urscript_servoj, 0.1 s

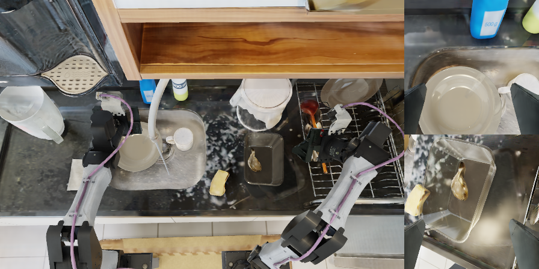R joints -41 103 100 -73 -47 -38, 335 -377 395, 60 45 -66, 20 -89 -42, 87. L joints -2 91 63 2 2 -2, 471 203 359, 89 -7 -45, -6 -100 5, 87. Camera 35 -47 1291, 36 -1 -93, -2 -100 0
servoj([-0.7149, 1.8019, 1.7441, -1.2760, -0.8165, -0.6605]) # right
rq_move(1) # right
servoj([-0.0372, 1.5883, 1.0989, 0.0285, 0.0369, -0.0375]) # left
rq_move(0) # left

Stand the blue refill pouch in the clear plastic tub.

servoj([-0.7983, 1.8560, 1.9080, -1.3536, -0.8941, -0.5841]) # right
servoj([-0.1073, 1.6792, 1.0115, 0.2724, -0.1308, -0.0873]) # left
